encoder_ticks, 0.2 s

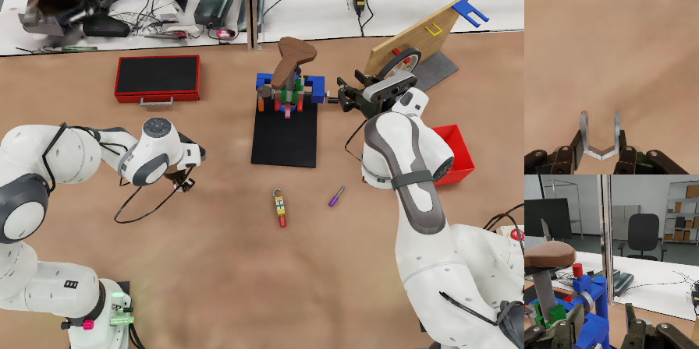R joints -26 -57 63 -146 136 163 -89, 465 -232 438, 90 37 -24, 38 -92 1, 49. L joints -8 7 -28 -148 9 150 -3, 352 272 65, -4 2 -100, -63 -77 1, 39. Camera -164 24 1267, 41 -2 -91, -6 -100 -1
1755,1397,2766,382,3594,3902,1036,49,1953,2128,1734,364,2146,3759,2014,39

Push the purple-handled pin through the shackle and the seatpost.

1755,1397,2766,382,3594,3902,1036,48,1951,2130,1734,366,2147,3757,2012,0
